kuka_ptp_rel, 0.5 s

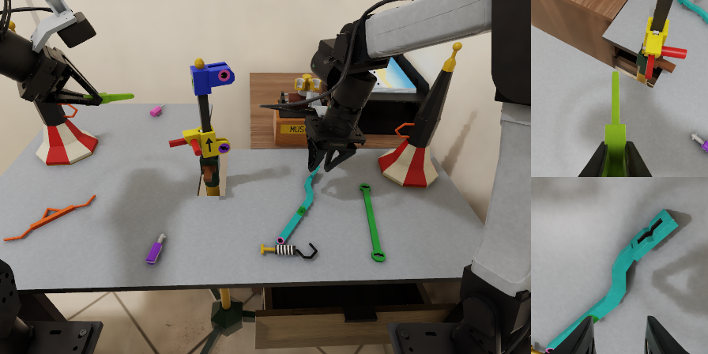R joints 23 109 80 -57 -11 11, 326 -135 68, -1 21 -98, 21 -96 -21, 32. L joints 9 77 71 -62 39 59, 301 252 221, 39 -57 -72, -84 -55 -2, 11. Camera -166 -14 465, 75 -2 -66, -1 -100 3

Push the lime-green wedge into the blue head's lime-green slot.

R: GRIP(33.4)
L: PTP_REL {A1 -6.15, A2 3.19, A3 1.98, A4 -0.36, A5 2.55, A6 0.23}
L: GRIP(0.0)
